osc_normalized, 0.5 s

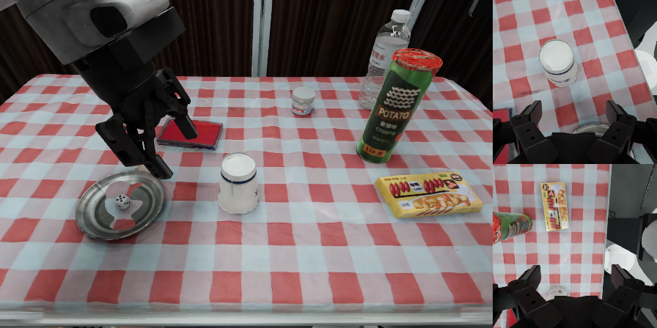R 321 -253 303, -5 -2 -100, -100 -2 5, 85. L 369 65 113, -13 -40 -91, -96 28 1, 78. Camera 90 -23 377, 69 -2 -72, -2 -100 2

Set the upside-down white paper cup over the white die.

[0.000, 0.000, 0.000, 0.000, 0.000, 0.000, -1.00, 0.022, -0.180, -0.004, -0.161, 0.051, 0.012, -0.84]
